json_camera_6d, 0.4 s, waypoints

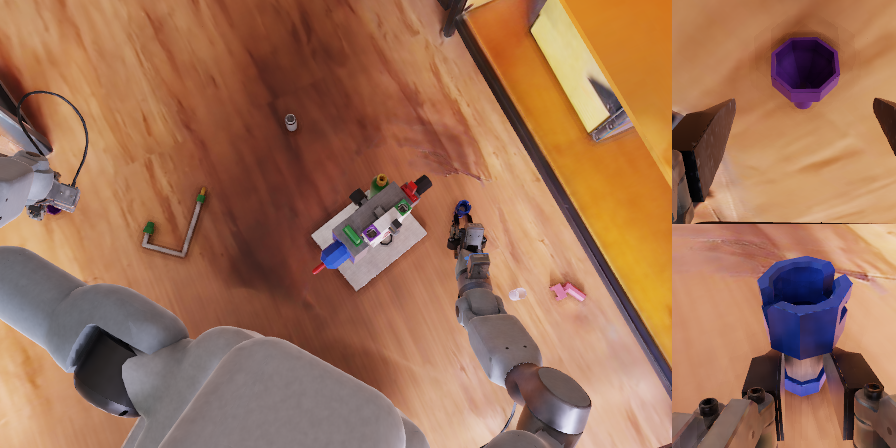R 315 -31 1442, 1 -74 67, 100 0 -1, 21. L -694 -61 1377, -33 9 94, -29 94 -19, 73. Camera 1427, 0 -21 -98
{"right": {"position": [0.315, -0.031, 1.442], "rotation": [-0.004, -0.672, -0.741, 1.000, 0.004, -0.009], "gripper": 0.021}, "left": {"position": [-0.694, -0.061, 1.377], "rotation": [0.899, 0.335, 0.281, -0.289, 0.938, -0.192], "gripper": 0.073}}

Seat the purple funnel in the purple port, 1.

{"right": {"position": [0.315, -0.030, 1.442], "rotation": [-0.004, -0.672, -0.741, 1.000, 0.004, -0.009], "gripper": 0.000}, "left": {"position": [-0.716, -0.050, 1.441], "rotation": [0.905, 0.312, 0.288, -0.261, 0.944, -0.201], "gripper": 0.073}}
